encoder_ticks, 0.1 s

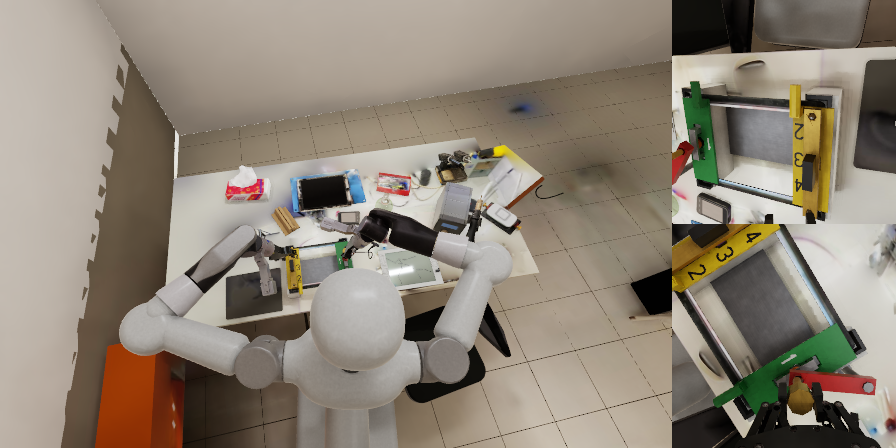R joints 102 30 -102 -98 96 62 2, 410 5 172, 12 33 -94, 93 -37 -1, 24. L joints -123 71 125 -113 9 -38 -52, 380 223 194, 17 -35 -92, -14 92 -38, 31. Camera -80 33 1331, 46 1 -89, 0 -100 -1
3204,2387,888,934,3142,2752,2075,24,650,2857,3466,767,2146,1620,1452,31

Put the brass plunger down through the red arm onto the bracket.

3227,2380,849,933,3151,2723,2077,0,650,2857,3466,767,2146,1620,1452,32
